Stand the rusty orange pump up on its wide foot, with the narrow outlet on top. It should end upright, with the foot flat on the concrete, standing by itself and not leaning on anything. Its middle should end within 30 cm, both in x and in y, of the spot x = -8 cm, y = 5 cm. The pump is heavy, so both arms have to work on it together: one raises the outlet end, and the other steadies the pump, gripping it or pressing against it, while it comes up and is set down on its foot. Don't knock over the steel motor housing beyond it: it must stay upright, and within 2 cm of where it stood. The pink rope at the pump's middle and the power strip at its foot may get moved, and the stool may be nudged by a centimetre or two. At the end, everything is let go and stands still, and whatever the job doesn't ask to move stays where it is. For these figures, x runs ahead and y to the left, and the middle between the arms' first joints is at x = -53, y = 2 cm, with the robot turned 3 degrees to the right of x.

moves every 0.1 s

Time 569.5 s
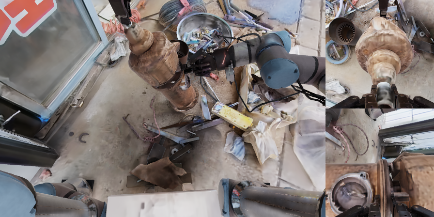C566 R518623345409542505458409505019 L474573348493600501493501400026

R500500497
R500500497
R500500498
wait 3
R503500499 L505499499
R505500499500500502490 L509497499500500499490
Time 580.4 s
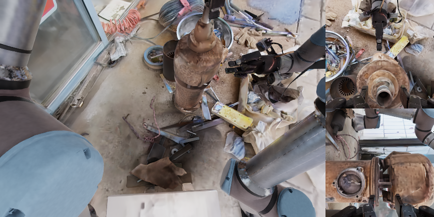C566 R564624349400504496496400501036 L530565344520598502503501400055

R521471503 L489472492
R519467503 L484462487
R514471502 L482465483
R510478502 L482471482
R506484502 L483479482
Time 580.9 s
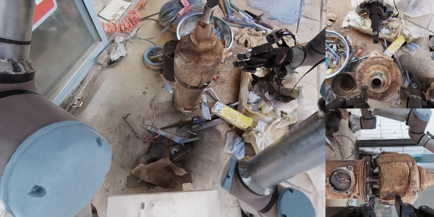C566 R569616350400504496496400501036 L526555341519598501503501400055

R504489502 L484484482
R503491502 L485484481
R502493502 L486488483
R502495502 L487492484
R501497502 L487494484
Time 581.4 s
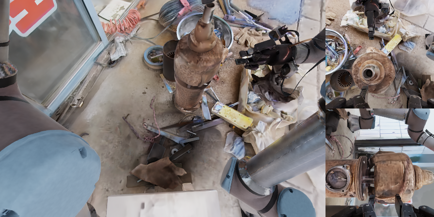C566 R569613351400504496496400501036 L521551336519598502503501400055

R501498502 L487496484
R500499502 L488497485
R500500503 L489497486
R500501503 L490498487
R500501503 L491498488
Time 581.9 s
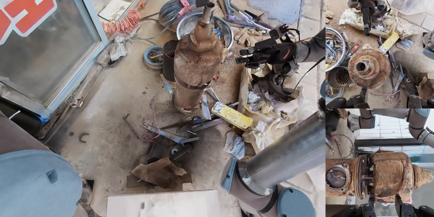C566 R569613352400504496496400501036 L518549331519598501503501400055

R500501503 L491498489
R500501503 L492499490
R500501503 L492499492
R500501503 L494500494
R500501503 L494500495
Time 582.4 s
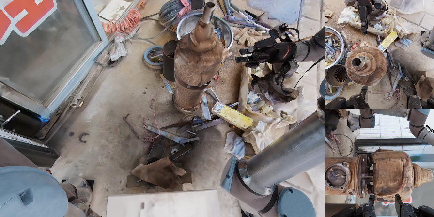C566 R569613353400504496496400501036 L515549328519598502503501400055

R500501503 L495500495
R500501503 L495501495
R500501503 L495501495
R500501502 L495501495
R500501502 L495501495
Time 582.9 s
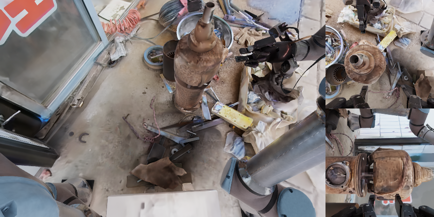C566 R569613354400504496496400500036 L514549327519598502503501400055

R500501502 L495501495
R500501503 L495501496
R499501503 L495501496
R499501503 L495501496
R499501503 L495501496
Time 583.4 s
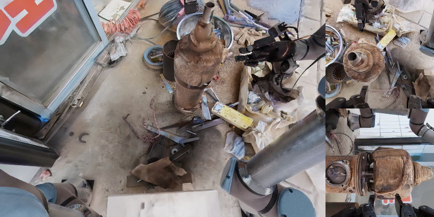C566 R569613354400504496496400501036 L512549326519598502503501400055

R500500503 L495501496
R500500503 L495501496
R500500502 L496501497
R500500502 L496501497
R500500502 L496501497
